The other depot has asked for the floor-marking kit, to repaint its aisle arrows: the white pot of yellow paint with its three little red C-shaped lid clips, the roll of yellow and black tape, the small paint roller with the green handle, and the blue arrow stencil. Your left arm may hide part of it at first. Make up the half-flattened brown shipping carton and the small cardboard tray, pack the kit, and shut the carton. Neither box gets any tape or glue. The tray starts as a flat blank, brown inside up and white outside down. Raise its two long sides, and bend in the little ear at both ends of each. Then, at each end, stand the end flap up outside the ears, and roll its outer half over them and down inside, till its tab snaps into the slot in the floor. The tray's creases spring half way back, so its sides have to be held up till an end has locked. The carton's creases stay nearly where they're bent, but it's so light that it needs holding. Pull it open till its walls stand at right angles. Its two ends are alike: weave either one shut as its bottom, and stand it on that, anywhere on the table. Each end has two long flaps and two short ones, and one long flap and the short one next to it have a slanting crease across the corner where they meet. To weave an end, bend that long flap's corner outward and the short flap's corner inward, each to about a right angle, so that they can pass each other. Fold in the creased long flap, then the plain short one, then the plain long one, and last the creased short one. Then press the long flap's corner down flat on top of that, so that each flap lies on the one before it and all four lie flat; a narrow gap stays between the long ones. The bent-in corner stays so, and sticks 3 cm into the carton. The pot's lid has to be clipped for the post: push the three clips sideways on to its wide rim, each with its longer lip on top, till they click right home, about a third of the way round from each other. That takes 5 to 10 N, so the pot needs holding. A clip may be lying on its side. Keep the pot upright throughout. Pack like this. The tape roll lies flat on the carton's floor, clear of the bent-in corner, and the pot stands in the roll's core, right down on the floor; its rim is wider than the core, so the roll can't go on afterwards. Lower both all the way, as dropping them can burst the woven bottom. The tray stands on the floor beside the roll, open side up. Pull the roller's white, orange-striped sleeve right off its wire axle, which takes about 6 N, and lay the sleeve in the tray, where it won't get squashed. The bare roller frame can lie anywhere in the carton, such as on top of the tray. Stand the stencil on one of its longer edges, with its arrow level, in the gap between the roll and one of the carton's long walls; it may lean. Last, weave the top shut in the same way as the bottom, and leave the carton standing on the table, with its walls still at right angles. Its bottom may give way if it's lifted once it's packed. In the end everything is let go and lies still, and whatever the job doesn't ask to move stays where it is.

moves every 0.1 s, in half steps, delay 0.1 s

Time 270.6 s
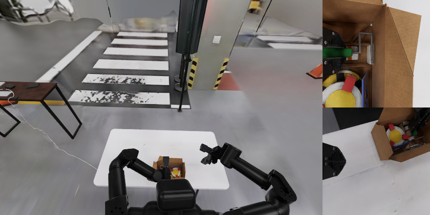C546 R590774363472595511535500594000e644690287 L515814356501593536600500498027e444708337

hold
hold
hold
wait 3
L500452500
L500406500
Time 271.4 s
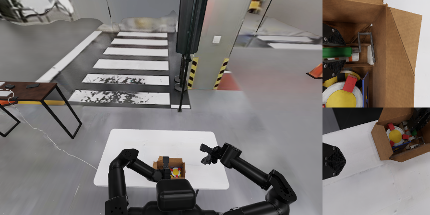C546 R590774363472595511535500594000e644690287 L514812355500594535600501499028e443706337

L507378506
L507378506e464446496
L507380506e464448494
L507380506
L492408508509504490500
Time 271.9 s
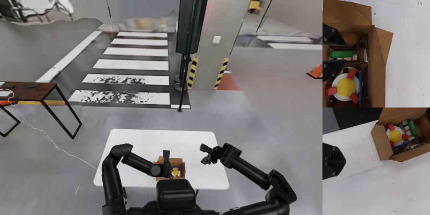C546 R590774363472595511535500594000e644690287 L515783356500594535600501499028e433695335

L477438511517506481500
L457474507520506476500
L451488507523506472500
L441504505522506474500
L441508507522504474500
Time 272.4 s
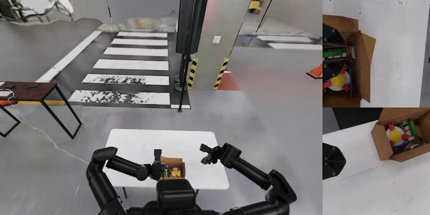C546 R590774363472595511535500594000e644690287 L506774359523582552597479490028e413692324

L435522506522502476500
L437532504519500480500
L451532499511498486500
L462528504509496490500
L470524505508496492500
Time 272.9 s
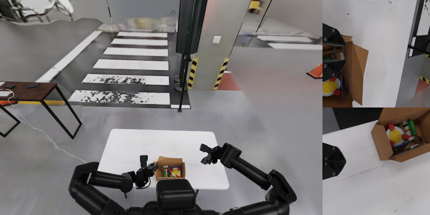C546 R590774363472595511535500594000e644690287 L494778361537567564592465484028e397698306

L470524503508496494500
L477520503507498495500
L481518502505498497500
L485514503503498497500
L485512503503498497500
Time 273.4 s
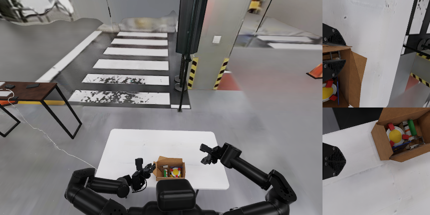C546 R590774363472595511535500594000e644690287 L489782362539562568591461484028e395701301

L485510503505498497500
L485512503505498497500
L489510502
L494506501e496508489
Le496506491
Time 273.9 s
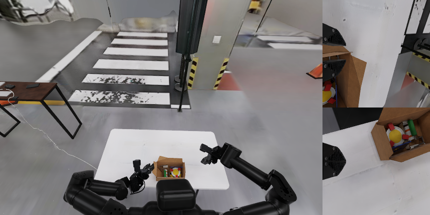C546 R590774363472595511535500594000e644690287 L487784362539559570590460484028e394703299

hold
hold
hold
L511516523500500500496
L523532544
L531538552500502500492
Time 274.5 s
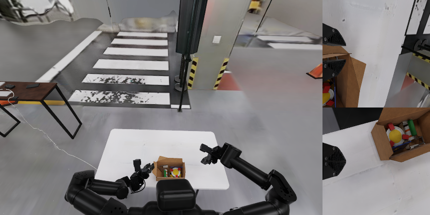C546 R590774363472595511535500594000e644690287 L489787367539559570590460484026e396705302

L528538547500500500494
L516522528500500500482
L506506508500500500485
L502500500500500500490
hold
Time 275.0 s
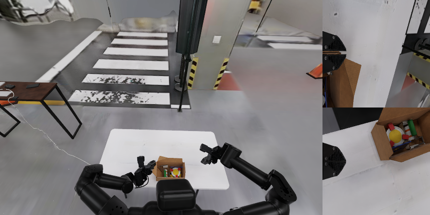C546 R590774363472595511535500594000e644690287 L492792373539560570590460484005e402707310

hold
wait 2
L502500498506510512500
L504498499513520524500
L504498501516524528500
L504498501516524528500e501490504
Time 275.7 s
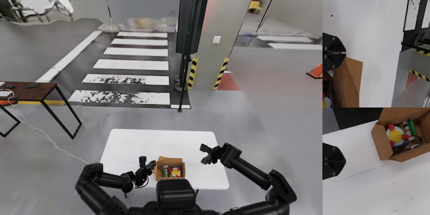C546 R590774363472595511535500594000e644690287 L493792372539559570592473471005e402706311

L504498501514524528500e501490504
L504498501514522528500
L504496501516522528500
L504498499517524526500
L504498499517524526500
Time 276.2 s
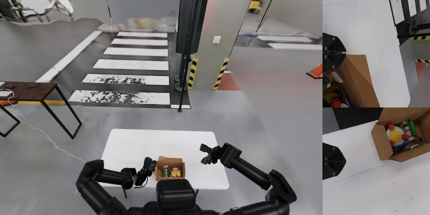C546 R590774363472595511535500594000e644690287 L495791372540560570586502450005e404702314

L504500499516524528500
L505500497516524528500
L503500497516524528500
L503500497516522528500
L503500497516522528500e511488513
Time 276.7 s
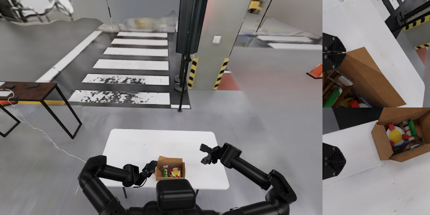C546 R590774363472595511535500594000e644690287 L496792371539560570570530435005e407697319

L505502495516524528500e511490513
L505500497514524528500
L505500495514524528500
L503500497516524528500
L503502497516524528500
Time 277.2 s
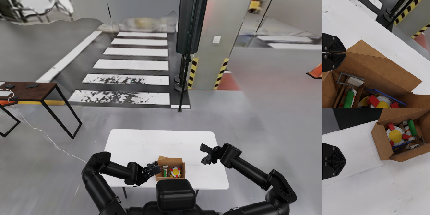C546 R590774363472595511535500594000e644690287 L497792370539560570544555429005e412693324

L503502497516524528500
L501502494517524526500
L501504494517524526500e525488518
L499504496509514516511
L500500498501504506511
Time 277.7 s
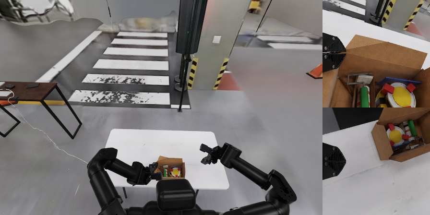C546 R590774363472595511535500594000e644690287 L497793369539559570517570431007e418690328

L500500500500500502509
hold
hold
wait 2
L486478478
L475458457
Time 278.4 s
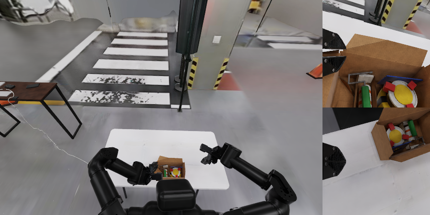C546 R590774363472595511535500594000e644690287 L497792367539560570516570431015e417687327

L476442462496500499500
L485436476494502501500
L498452502483502504500
L506478518472504506500e490454481
L514486536472506506495e502464492
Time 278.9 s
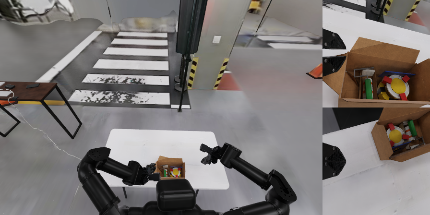C546 R590774363472595511535500594000e644690287 L494782362539571559512560421015e413677322

L513492540470504505495
L515494540468504507494
L515494540468504507500
L517494541468506507500
L516496539468506507500
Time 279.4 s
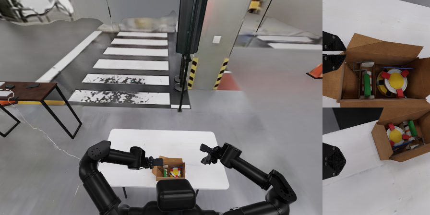C546 R590774363472595511535500594000e644690287 L497783369535588531505532405008e419669325

L515494540468504507500
L516498539466504506500
L516502537470504507500e554516533
L515508534472504506500e552524532
L516518528476504505492
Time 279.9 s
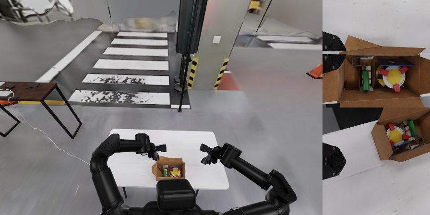C546 R590774363472595511535500594000e644690287 L501783376530595502499502400008e432669332

L515528526485502505492
L514540518494500501500
L513546515
L509544523
L509538533
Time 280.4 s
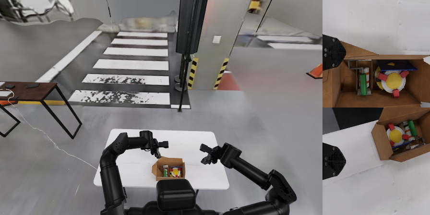C546 R590774363472595511535500594000e644690287 L504792382529596495498495400000e441677337

L510534537
L512536536
L522494519e513520505
L530452505e502490498
L539428501
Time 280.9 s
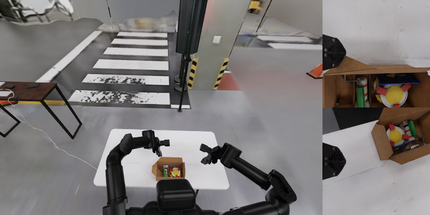C546 R590774363472595511535500594000e644690287 L508793388528596495498495400000e447682339

L536428502
L552456498
L565480494
L562496490e533522508
L550498495e525528508
